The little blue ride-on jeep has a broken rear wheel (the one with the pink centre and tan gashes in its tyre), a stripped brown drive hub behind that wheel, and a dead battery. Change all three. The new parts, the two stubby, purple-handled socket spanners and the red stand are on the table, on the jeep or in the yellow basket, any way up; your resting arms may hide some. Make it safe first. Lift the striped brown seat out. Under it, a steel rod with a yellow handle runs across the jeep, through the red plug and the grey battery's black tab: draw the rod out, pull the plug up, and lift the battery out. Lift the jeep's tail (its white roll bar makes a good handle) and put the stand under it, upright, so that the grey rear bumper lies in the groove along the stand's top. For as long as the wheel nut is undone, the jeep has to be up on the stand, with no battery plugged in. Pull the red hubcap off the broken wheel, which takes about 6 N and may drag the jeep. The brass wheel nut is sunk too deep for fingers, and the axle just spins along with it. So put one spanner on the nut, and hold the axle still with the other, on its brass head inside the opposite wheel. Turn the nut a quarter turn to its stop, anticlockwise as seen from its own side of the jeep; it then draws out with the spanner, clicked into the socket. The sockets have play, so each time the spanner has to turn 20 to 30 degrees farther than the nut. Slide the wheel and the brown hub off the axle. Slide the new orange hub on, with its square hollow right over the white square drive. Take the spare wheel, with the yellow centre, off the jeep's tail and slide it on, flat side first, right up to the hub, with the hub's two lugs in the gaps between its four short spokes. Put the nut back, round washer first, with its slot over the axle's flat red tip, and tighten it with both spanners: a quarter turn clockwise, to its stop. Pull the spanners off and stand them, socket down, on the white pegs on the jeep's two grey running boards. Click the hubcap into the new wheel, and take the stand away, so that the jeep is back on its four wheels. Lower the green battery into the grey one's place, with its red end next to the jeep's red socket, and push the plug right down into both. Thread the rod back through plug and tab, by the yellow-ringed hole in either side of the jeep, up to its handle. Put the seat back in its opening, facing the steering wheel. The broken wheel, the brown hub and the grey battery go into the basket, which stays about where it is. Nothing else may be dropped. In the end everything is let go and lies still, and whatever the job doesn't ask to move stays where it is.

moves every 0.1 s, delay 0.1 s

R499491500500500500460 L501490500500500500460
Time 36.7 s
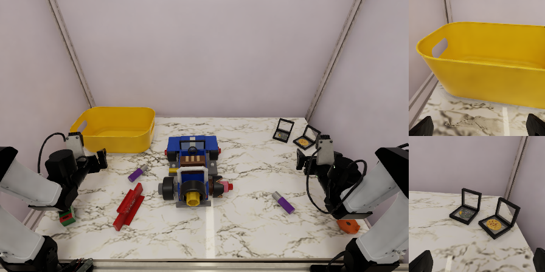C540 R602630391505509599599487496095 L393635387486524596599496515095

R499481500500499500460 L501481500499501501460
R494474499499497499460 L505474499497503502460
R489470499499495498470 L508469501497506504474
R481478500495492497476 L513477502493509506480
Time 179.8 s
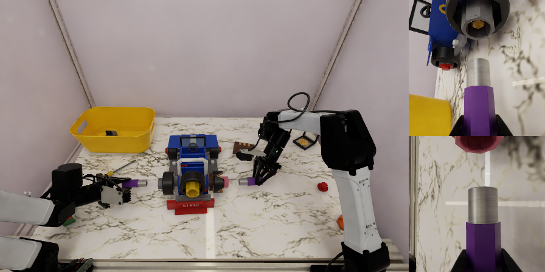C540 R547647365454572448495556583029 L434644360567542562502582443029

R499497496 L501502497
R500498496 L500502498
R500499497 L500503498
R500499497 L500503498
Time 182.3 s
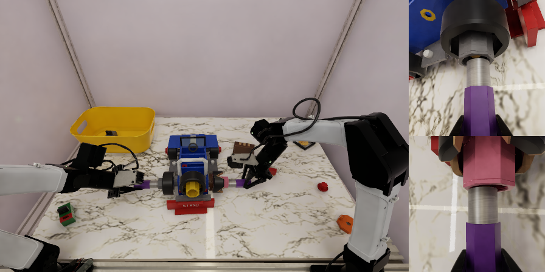C540 R536648363451584477493522597029 L444646359569564533503543410029

R497494506506501500490 L503498503497499500490
R497494506506501500490 L503498503
R497494506506501500490 L503498503
R497494506506501500490 L503498503
R497495505506501500490 L504498503
R497496503505501500490 L503498503
R498499501 L503498503
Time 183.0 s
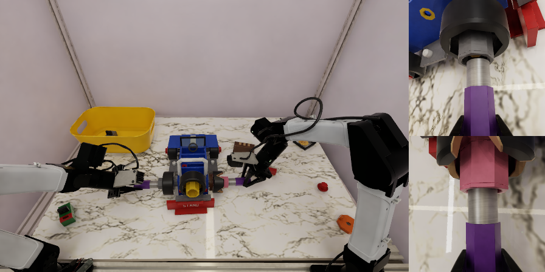C540 R536646364450585482493517598029 L444645360569564533503543410029

L503499501
L503499501
L503499502
L503499502
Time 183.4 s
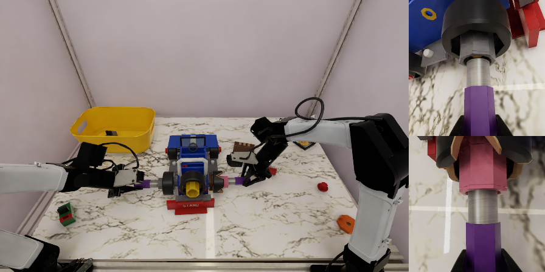C540 R535646364451585483494516598029 L444645360569564533504542409029

L503499502
L503498502
L503498501
L502499501
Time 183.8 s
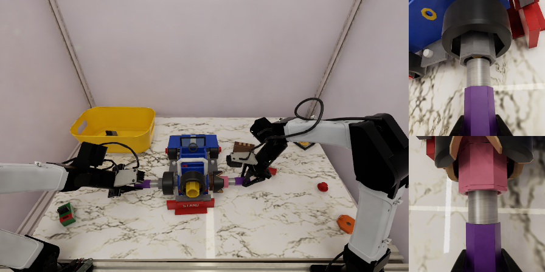C540 R535647364451585483494516598029 L445645360569564532504542409029

hold
hold
R497500500 L505500500
R493500500 L508500500
R490499500 L511500501
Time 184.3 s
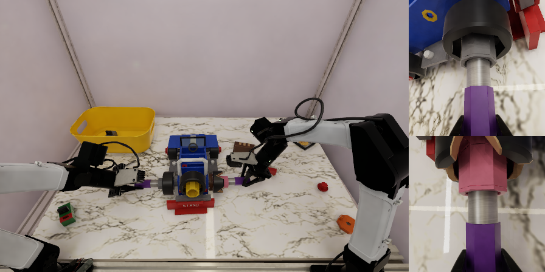C540 R535646364451585483494516598029 L446645359569565532503541409029

R488499501 L511499503
R488499503 L512499503
R487499504499500501490 L512499502
R487498503 L510499502
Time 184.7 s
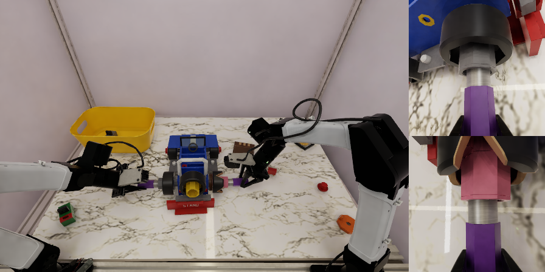C540 R533647363452586483495516599029 L448645360569565532504540409029

R485498503 L510499501
R485500502 L511500501
R485500502498499503490 L510499501
R486501502498499503490 L508500501
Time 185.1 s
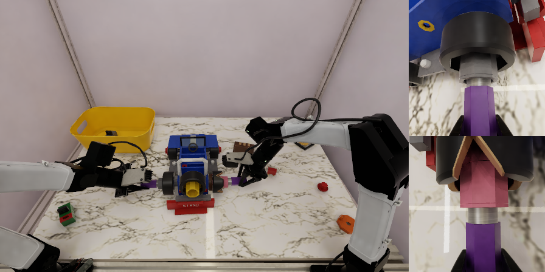C540 R532646364453587484496515599029 L451645360569565532504541409029

R486501502498499503490 L506499500
R486501502498498503490 L505499500
R486501502498498504490 L505500500
R487501503498498504490 L504499500
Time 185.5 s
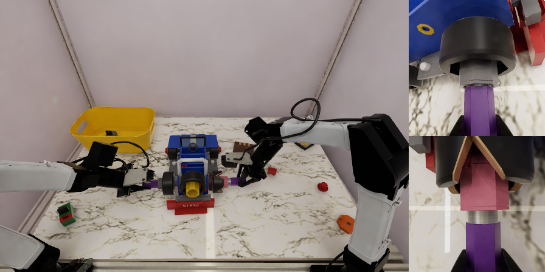C540 R531646364453587484496516599029 L451645360568565532504541409029

R487501503498498504490 L503499500
R488501503498498504490 L503499500
R488501502498498504490 L503500500
R488501502498498504490 L503500500
R489501502498498504490 L503499500
R489501502498498504490 L503499500
R489501502498498504490 L503499500
R489501502498498504490 L503499500
R489501502498498504490 L503499500
R490501502498498503490 L503499500
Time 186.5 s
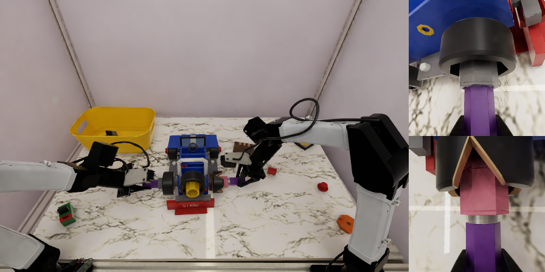C540 R530646364452586484495516599029 L452645360568565532504540409029

R493500502499499503490 L503499500
R497499502 L503499500
R498499502 L503499500
R498499502 L503499500
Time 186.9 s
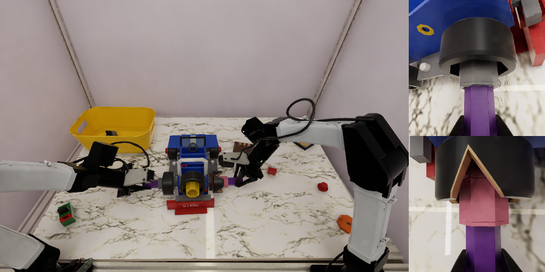C540 R529646364451586482495517598029 L452645360568565532504541409029

R498499502 L502499500
R498499502 L503499500
R498499502 L503499500
R498499501 L502499500
R498499501 L502499500
R498499501 L503499500
R498499501 L503499500
R498499502506499502490 L502499500495501499490
R499499502512499502490 L501499499488501499490
R499499502518499502490 L501500499483501498490
R499498502523499502490 L501500498479501497490
R499498503525500500490 L501500498478500497490
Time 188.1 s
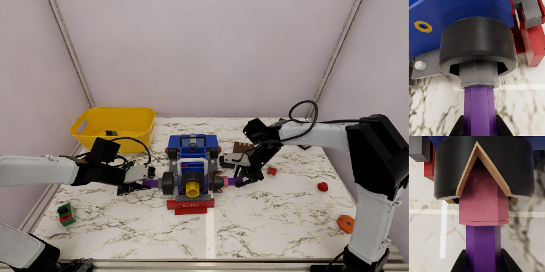C540 R529647364449585488494510599029 L452645360568569525504531405029

R499497502526500499490 L501500498478500497490
R499497502525501499490 L501500497478500497490
R499497502526501499490 L501500497478499497490
R499497502525501499490 L501500497477499497490
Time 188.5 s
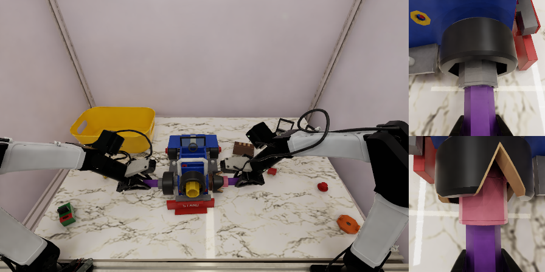C540 R529647365447584509494486599029 L452645360569572508504508400029

R499497502525501499490 L501499497477499497490
R499497502525501499490 L501499497477499497490
R499497502525501499490 L501499497478499496490
R499497502526501499490 L501499497480500496490
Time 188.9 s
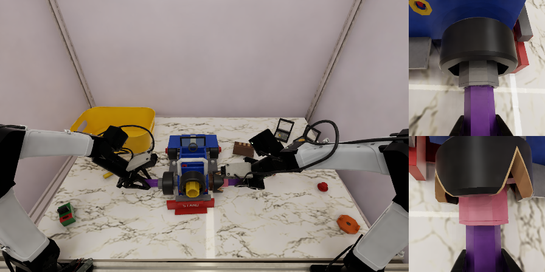C540 R529646365447581524495468595029 L452645360569572494505488401029

R499497502526500499490 L501499498482500496490
R499497502527500499490 L501499498485500496490
R499497502527500499490 L501499498488500496490
R499497502527500499490 L501499498491500497490
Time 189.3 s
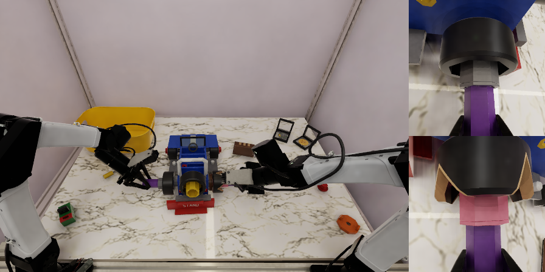C540 R529646365446572543497447585029 L452645359570569481505469405029

R499496502527500499490 L501499498493500497490
R499496502527500499490 L501499498495500497490
R500496502527500499490 L501499498497499497490
R500496501526501499490 L501499499498499497490
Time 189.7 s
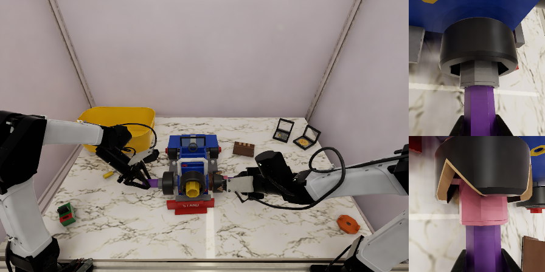C540 R529646365445562556497432573029 L452645359570568479505466406029

R500496501525501499490 L501499499498500496490
R500496501524501499490 L501499499498500496490
R500496501524501498490 L501499499498500496490
R500496500522501498490 L501499499498499496490
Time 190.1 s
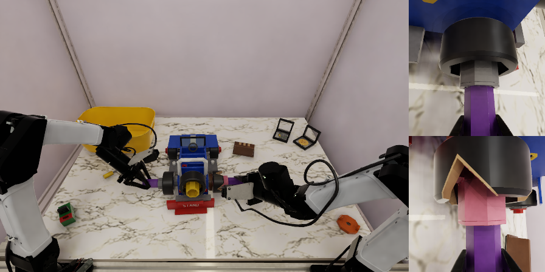C540 R529645366445549567498419558029 L452645359570568479505466406029

R500496500521501498490 L501499498498499497490
R500497500518501498490 L501499498498499497490
R500496500516501498490 L501499498497499497490
R500496499514501497490 L501499497496499497490
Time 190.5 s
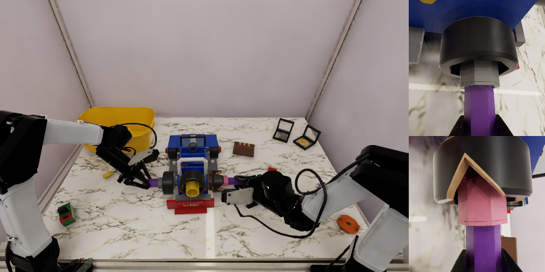C540 R529645366445537574500411545029 L451646360569569479504468405030

R501496498513501497490 L501498496495499496490
R501496498512501496490 L501498496495498496490
R501496498510500496490 L501498496495498496490
R501496498508500496490 L502498496495498496490
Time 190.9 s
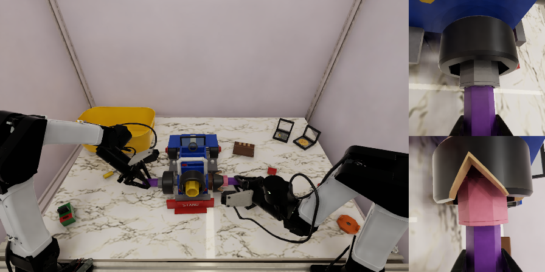C540 R529645366445531577501408538030 L451646360569569480504468405029

R501497497507500496490 L501498496495498496490
R501497497507500496490 L501498496495498496490
R501497497506500496490 L501498495495498496490
R501497497506500496490 L501498495495498496490
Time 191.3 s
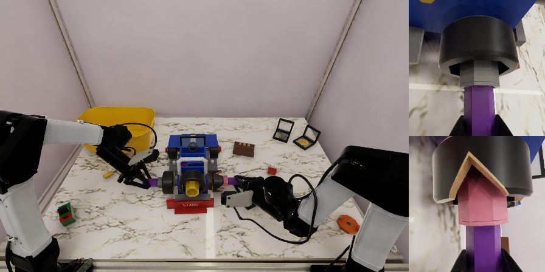C540 R529645366445530578501407537030 L451646360569569480504468405029

R501497497506501496490 L501498496495498496490
R501497497506500496490 L501498495495498496490
R501497497505501496490 L501498495495498496490
R501497497505500496490 L501498495495498496490
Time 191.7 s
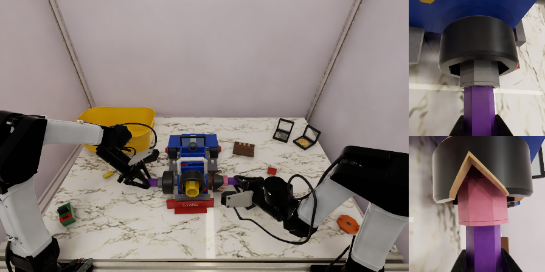C540 R529645366445530578501407537029 L451646360569569480504468405029

R501497497505500496490 L501498495494498496490
R501497497505500496490 L501498495494498496490
R501497497505500496490 L501498495495498496490
R501497497505500496490 L501498495495498496490
R501497497507500496490 L501498495495498496490
R501498497508500496490 L501498495495498496490
R502499497508500497490 L501498495495498496490
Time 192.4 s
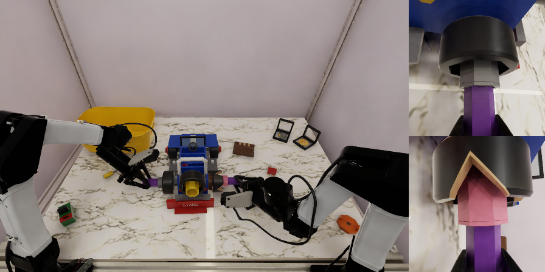C540 R529645366446528579499406533029 L451646360569569480504469405029

R502499498508500498490 L502498495495498496490
R502500498507500499490 L501498495495498496490
R501500497506500499490 L501498495495498496490
R501500497504500499490 L501498495495498497490
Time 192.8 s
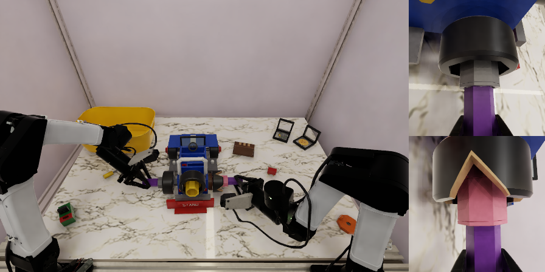C540 R529645366446523581499404527029 L451646360569569480504468405029

R501500497503500499490 L501498495495498497490
R501500498 L501498495495498497490
R501501498 L501498495495498497490
R501501498 L501498495495498497490
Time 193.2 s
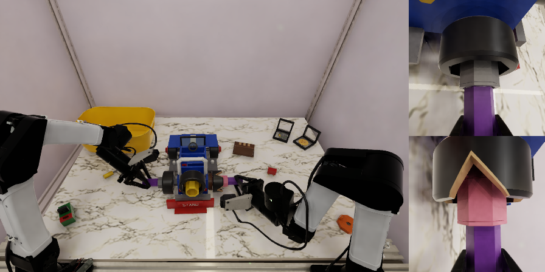C540 R529644366447522582498403524029 L451646360569569480504468405029

R501501498 L501498495495498497490
R501501498 L501498496495499497490
R501501497 L501498496496499497490
R501501497 L501498497497499498490
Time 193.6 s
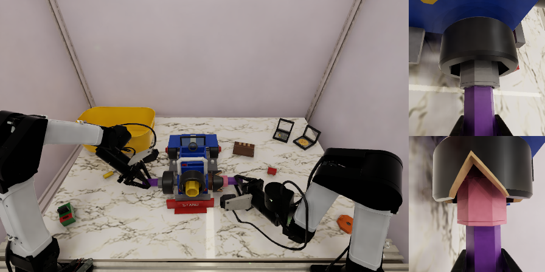C540 R529644366447521582497403523029 L451646360571567479504466406029

R501501497 L501498497
R501501498 L501498497
R501501498 L501498497
R501502497 L501498497
R501501497 L501498497
R501502497 L501498497
R501502498 L501498497
R501502498 L501498497
R501502497 L501498497
R501502498495499501490 L501499498503500500490
R502502498491499501490 L500500499508500501490
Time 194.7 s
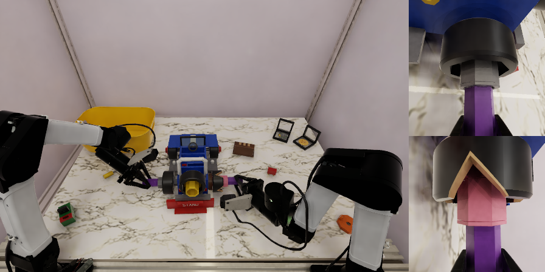C540 R529644366447521582497403523029 L452646360572566479505466406029

R502502498488499501490 L500500499511501501490
R501503498485499501490 L500500500514501502490
R501504499485500502490 L499499503515502503490
R500504501484501504490 L499499506516503504490
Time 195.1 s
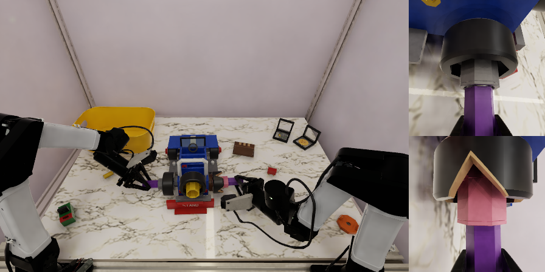C540 R529644365447527580493404527029 L452646358574565483506468405028

R500505501485501504490 L499499507516504505490
R500505501486501505490 L499499507516505505490
R500504502487501505490 L498499506515505505490
R500504502489501505490 L498498507514505506490
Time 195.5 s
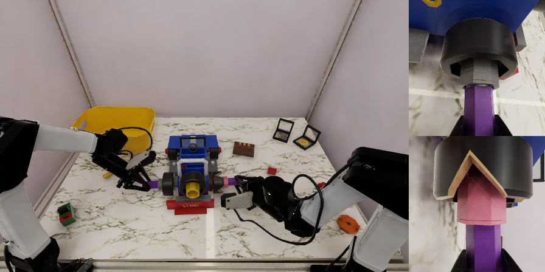C540 R529644365447533578493406534029 L452646358575565486508470405028

R500504502490501504490 L498498507514505506490
R501503502491501504490 L498498507513506506490
R500503502492501504490 L498498507514506506490
R500503502492501504490 L498498507514506506490
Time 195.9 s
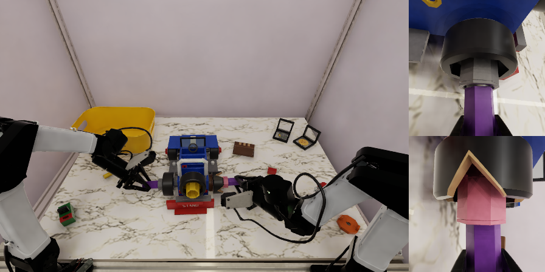C540 R529644365447534577493407536029 L452646358575565486508470405028

R500503502493501504490 L499498507514506506490
R501503502493501504490 L498498507513506506490
R501503502493501504490 L498498507513506506490
R500503502493501504490 L498498507513506506490
R500503502493501504490 L499498507514506506490
R501503502493501504490 L499498507514506506490
R501503502493501504490 L499499507513505505490
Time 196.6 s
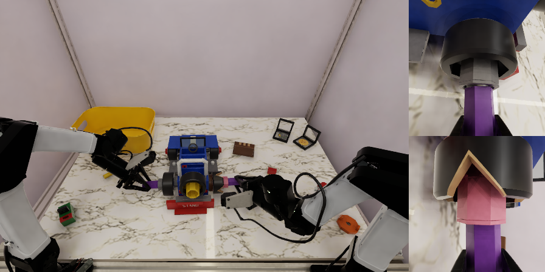C540 R529644365447534577493407537029 L452646358574566487508471405028

R500503502493501504490 L498499507512505505490
R500503502493501504490 L498499506512505504490
R501503502493501504490 L498499506512505504490
R504503501494501504490 L498499506512505504490
R507503501495501504490 L498499506512505504490
R511503500496501505490 L498499506512505504490
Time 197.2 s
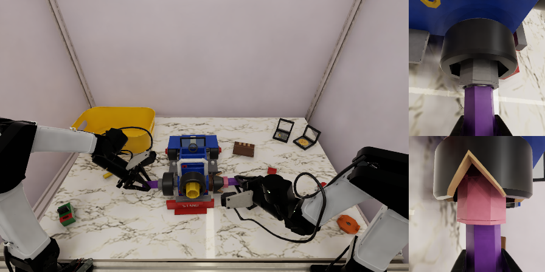C540 R529644365446535577493407537029 L452646358574566487508472404028

R514503500497501505490 L498499506511505504490
R518503500498501505490 L498500506508504503490
R520502500499502505490 L498500506505502502490
R523502502499503504490 L498500507504500501490
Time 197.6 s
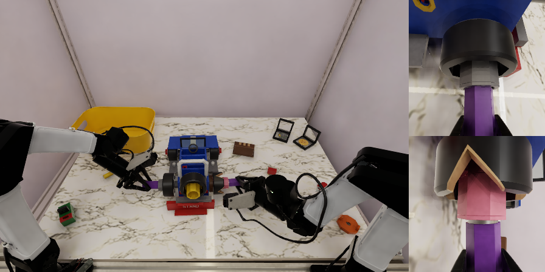C540 R530644365444534576493407536029 L452646358572569488504478402028

R525502503499504504490 L497500508503499501490
R522501503499504504490 L497500508503499501490
R521501503498504504490 L497500508503499501490
R520501503497504503490 L497500508503499501490
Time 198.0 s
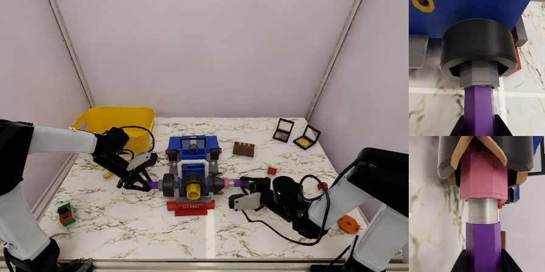C540 R535645364443532576494406534029 L452646358572569488504479402028

R520501503497504503490 L497500508503499501490
R519501504497504503490 L497500508503499501490
R518500504497505503490 L497500508503499501490
R517500504497505503490 L497500507503499501490
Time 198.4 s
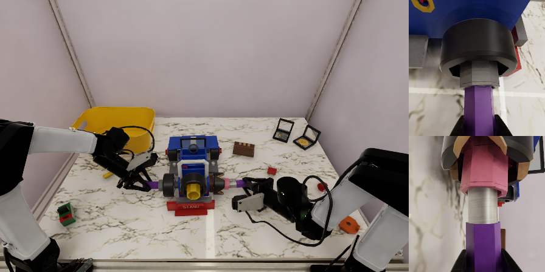C540 R536645364442532575492406534029 L452646358572569488503479402028

R516498505497506504490 L497500507503499501490
R515498506497506504490 L498500506
R515499507497507504490 L498500506
R515499507497507504490 L498500506
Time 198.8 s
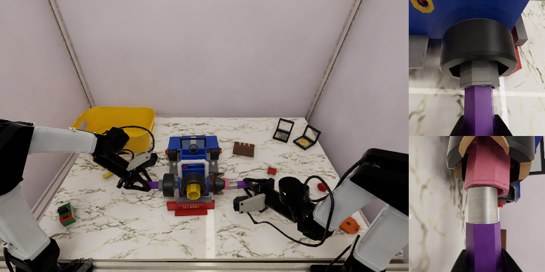C540 R537645363441532574492406534029 L452646358572569488503480402028

R514499507497507504490 L498500506
R515499506497507504490 L498500506
R514499507497507504490 L498500506
R514499506497507504490 L498500506
R514499506497507504490 L498500506
R514499506497507504490 L498500505
R514499507497508504490 L499500505
R514499507497507504490 L499500505
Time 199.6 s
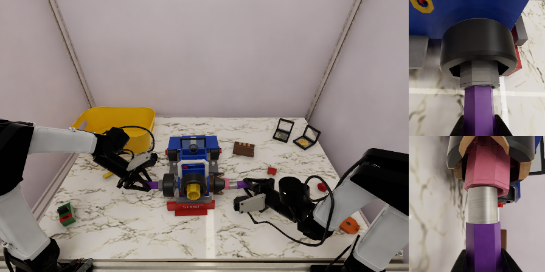C540 R537645363441532574492406535029 L452646358572569488503480402028

R513498506497507504490 L499500505
R512498506498507504490 L499500505
R512498506498507504490 L499500505
R512498506498507504490 L499500505
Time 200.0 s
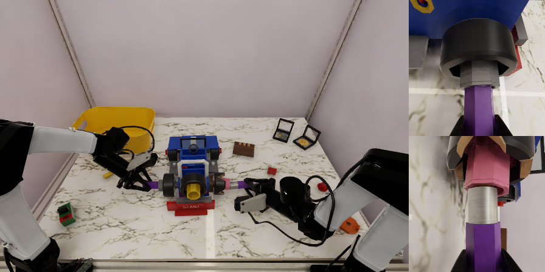C540 R537645363441532574492407535029 L452646358572569488503480402029

R511498507498507504490 L499500505
R511498507498507504490 L499500505
R511498507497507504490 L499500505
R511498507497507504490 L499500505
R511498507497507504490 L499500504
R511499506497507503490 L499500504
R511499506497507503490 L499500504
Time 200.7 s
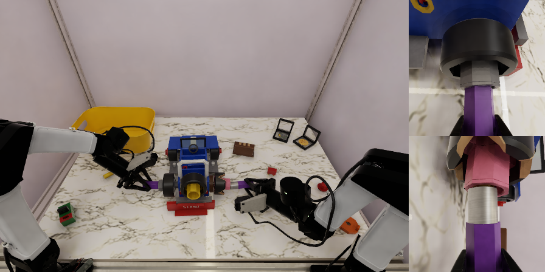C540 R538645363441532574493407535029 L452646358572569488503480402028

R510499506498507503490 L499500504
R509501505497506503490 L499500504
R509501505497506503490 L499500504
R509501505497506503490 L499500504
R509501505498506502490 L499500504
